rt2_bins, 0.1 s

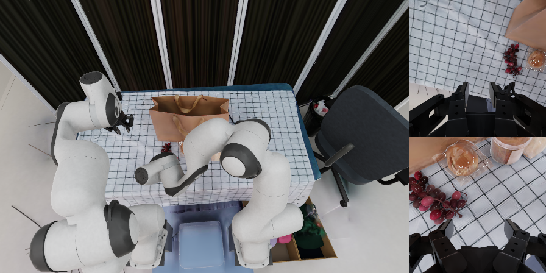R 307 135 75, 42 -27 -87, -55 -83 0, 74. L 385 335 350, 0 0 -100, 28 -96 0, 32. Camera -128 -19 1227, 48 -1 -88, 0 -100 0

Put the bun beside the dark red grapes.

0 134 126 129 127 130 134 19 128 128 128 128 128 128 159
